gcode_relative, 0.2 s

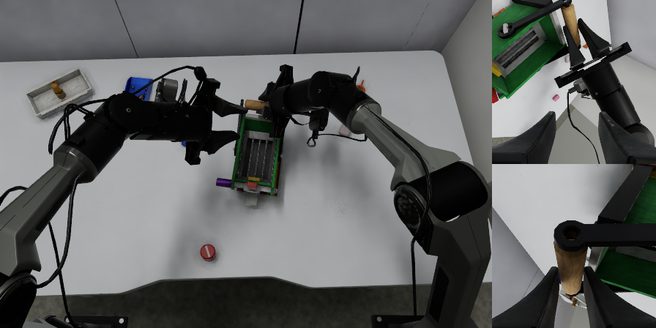R 463 -35 123, 39 45 -81, -92 16 -35, 22. L 351 24 251, 34 -74 -58, 63 -28 72, 42. Camera 9 2 853, 40 0 -92, -1 -100 -1

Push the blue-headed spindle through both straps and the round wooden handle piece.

T1 G91 G1 X-0.9 Y2.1 Z0.0 A-0.1 B0.0 C0.2 S0.0
T2 G91 G1 X5.2 Y7.4 Z-14.0 A3.9 B-2.2 C-1.4 S41.3
